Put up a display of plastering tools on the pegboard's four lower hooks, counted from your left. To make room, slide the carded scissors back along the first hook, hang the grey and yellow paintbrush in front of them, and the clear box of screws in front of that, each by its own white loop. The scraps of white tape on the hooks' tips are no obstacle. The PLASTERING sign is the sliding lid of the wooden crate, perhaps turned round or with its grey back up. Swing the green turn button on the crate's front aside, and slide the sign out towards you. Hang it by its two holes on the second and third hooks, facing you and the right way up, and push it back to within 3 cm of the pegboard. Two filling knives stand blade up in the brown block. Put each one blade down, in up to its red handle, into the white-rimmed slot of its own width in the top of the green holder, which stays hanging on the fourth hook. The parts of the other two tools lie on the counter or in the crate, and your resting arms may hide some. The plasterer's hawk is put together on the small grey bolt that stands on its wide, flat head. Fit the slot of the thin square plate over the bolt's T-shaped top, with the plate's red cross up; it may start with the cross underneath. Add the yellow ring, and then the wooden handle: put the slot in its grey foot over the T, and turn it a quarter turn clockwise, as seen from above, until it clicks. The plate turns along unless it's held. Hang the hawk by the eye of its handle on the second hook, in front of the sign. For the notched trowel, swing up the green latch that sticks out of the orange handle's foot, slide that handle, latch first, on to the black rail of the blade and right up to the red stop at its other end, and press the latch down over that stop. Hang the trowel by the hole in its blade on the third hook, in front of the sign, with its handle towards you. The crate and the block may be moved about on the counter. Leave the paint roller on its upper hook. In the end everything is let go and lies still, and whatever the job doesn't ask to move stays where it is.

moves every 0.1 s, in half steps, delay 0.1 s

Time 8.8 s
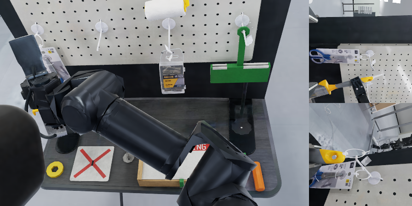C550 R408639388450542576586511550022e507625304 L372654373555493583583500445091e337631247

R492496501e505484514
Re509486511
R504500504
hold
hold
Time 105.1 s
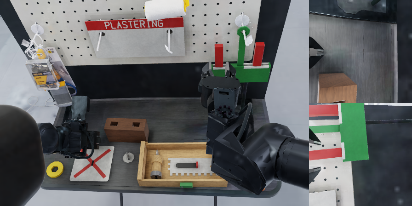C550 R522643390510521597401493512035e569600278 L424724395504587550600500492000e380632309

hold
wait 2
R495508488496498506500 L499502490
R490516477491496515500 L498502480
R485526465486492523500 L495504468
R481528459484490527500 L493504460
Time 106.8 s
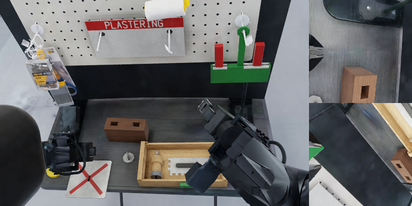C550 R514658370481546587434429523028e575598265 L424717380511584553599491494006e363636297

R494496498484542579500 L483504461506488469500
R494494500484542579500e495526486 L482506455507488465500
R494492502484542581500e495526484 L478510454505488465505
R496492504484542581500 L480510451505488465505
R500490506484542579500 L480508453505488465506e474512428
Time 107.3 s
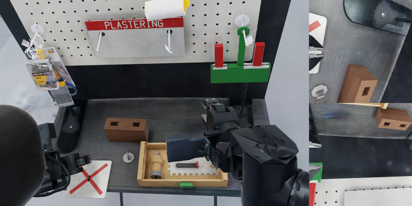C550 R513659369481547586511414550028e573603263 L421716373530574561592462501006e352638283

R500488506484544579500 L482510451505488465500e480512427
R487508507488532551500 L480510451505486465505
R466528507492518523500 L484510449505486465500
R448546502489514517500 L485508457506488469505
R444546502489516517500 L487508461504490474500
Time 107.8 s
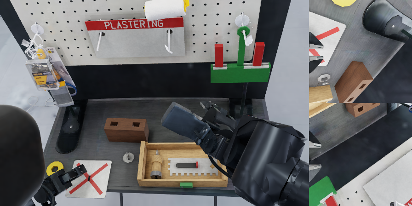C550 R508662370483549586561437548028e570611263 L419716364544557570575434506013e348640269

R448542502489514515500 L486506471502492478500
R448542502489512517500 L488506473502492478500
R448546504489514517500e443566511 L488504475504490478500
R444550502489516517500e437568509 L490504473504490478500
R462532501493512511500 L492504481501494486500
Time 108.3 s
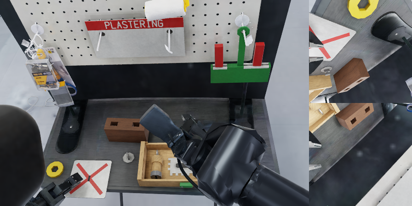C550 R495674370486555582575451545028e558626267 L416716357550543575559419507016e348641260

R464532501491510511500 L491504483501494486505
R456540503489514515500 L491498483504494480505
R444550500487516517500 L490504473504492478500
R464534501493510511500 L493506483501494486500
R464532501493510511500 L493506483501494486500
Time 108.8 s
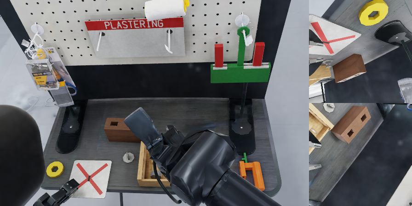C550 R484683370488560579583462541028e546636269 L415715353552532579545411506020e349642256

R456542501489514515500 L491498483504492480500
R442550499485516519500 L488504475504490478500
R466532501491510511500 L493504483501494486500
R464532503493510511500 L493504485501494486506
R456542503491514513500 L491498483504492480506
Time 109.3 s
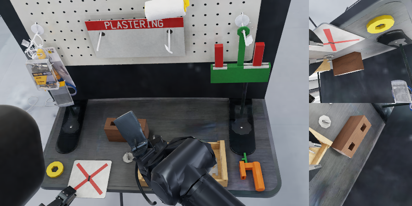C550 R473692370489565575591476534028e533642270 L413715348552521583530405505021e352643251

R442552499487516517500 L490504475504492478505
R464534499491510511500 L493504483501494486500
R466534501491510511500 L493504487501494488500
R456540503489514515500 L493498485505494482500
R448546500487516515500 L492502481505494482500
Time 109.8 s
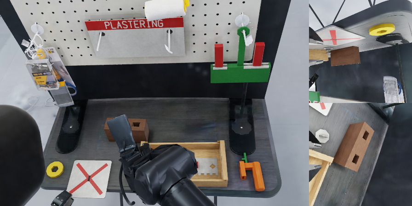C550 R463702370489570570596488526028e521646271 L412715344550509586514401502026e355645249

R458540499489514513500 L493516485503492484500
R466532501491512511500e473498516 L495524490501494484500
R472528500493508509500e485494519 L498524496501494486500
R484514505 L498512504502496494500
R492502505 L502514506
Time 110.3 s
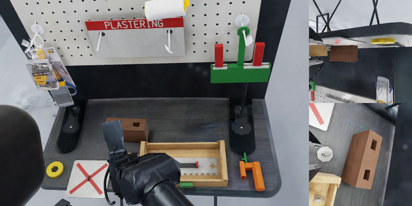C550 R453711370489575566598499517028e512647273 L410719340547501588501400500026e360648249

R498496504 L503516508
R498496504 L503516508
R498496504e517492517 L503512508
R498496504e520490519 L503512508
R504498506 L503514508
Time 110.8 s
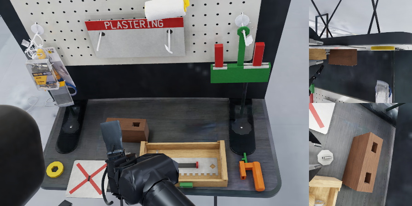C550 R452711369488575565599500517028e513646275 L411723341546501589501400501026e364650252

R502498504 L505512508
L504508506
R502498504 L502502504
R500498504e509494511
R500498504e509494511
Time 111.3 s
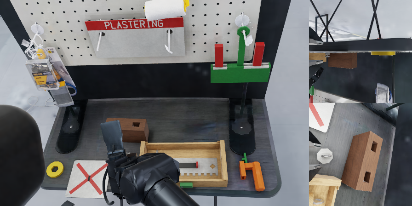C550 R453711370488575565598500517028e514646276 L411725341546501589501400500026e366651254

R502498504
hold
hold
R499512516500502500495
R496526528500502500495
R494530531500500500495
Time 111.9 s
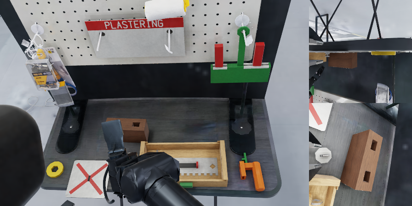C550 R453713372489575566599500517025e514645278 L411725342546501589501400500026e366651254

R494528529
R498522524 L507500515
R497516518e492486527 L512500525
R497512514e498486524 L514498529502502500500
R501508512 L512500519
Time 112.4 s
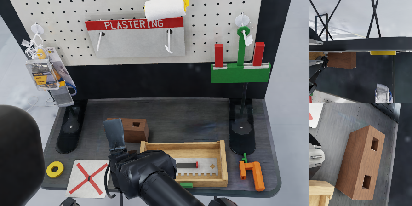C550 R451719377489575565599501517022e509642283 L412725345546500589501400500026e368651256

R499506510 L509500517
R495506508 L511500513
R497506508 L511500513
R499506508 L509502513
R499506510e497488518 L509502513
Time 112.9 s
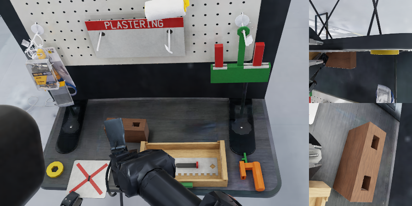C550 R452721379489575565599500517022e507641286 L414725349547500588500400499026e370652259

R497506510e500488520 L509502511
R501502508502500498478 L506502506498500500474
R500500502502500500478 L504502502498500500474
R498498500500500500487 L502500498500500498483
hold
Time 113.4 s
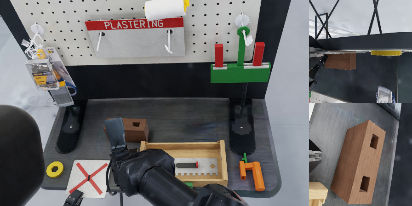C550 R451722380489574566599500517005e507640288 L416725351547500588500400500003e371652261

hold
hold
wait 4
L496480496
L491458491500498500497
L462454481500490502497
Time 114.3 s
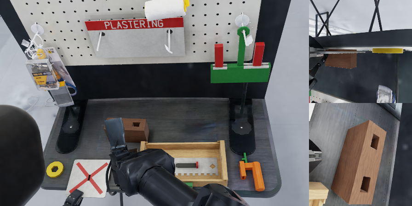C550 R451722380489575566599500517005e507639288 L416722350547500588500400500003e369651259

L442464472498484502497
L456484477498488500497
R491480491 L462490481500490500497
R482462479e530498500 L455486486500488500497
R469472458502502502496e523506488 L465490489500492502497
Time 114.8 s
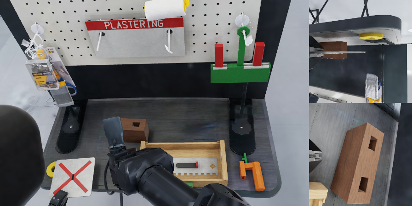C550 R450720379490575565599500516005e508640288 L406715347537500593499400500003e361648249

R464492445502502500496 L485498491
R466504445
R465508443498502500496
R461504439500504500496
R468508452
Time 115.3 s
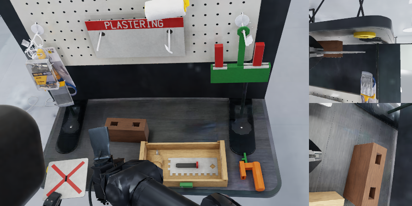C550 R444716370492574567599499513005e510642284 L403714345535500594500400500003e359647247

R480518470
R488528479500502500496
R488532479
R493530487e491496507
R500516496e499494512
